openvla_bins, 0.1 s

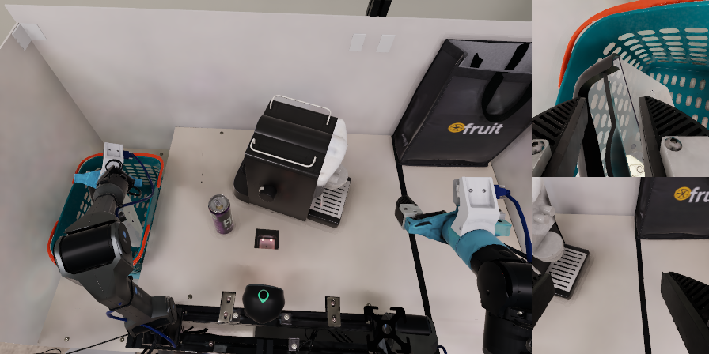R 330 51 644, 6 -36 93, 100 1 -6, 93. L -469 10 960, -52 -3 86, 85 10 52, 42. Camera 1072, 1 -51 -86

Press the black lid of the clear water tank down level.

128 128 128 128 128 128 255 128 129 129 128 128 128 115
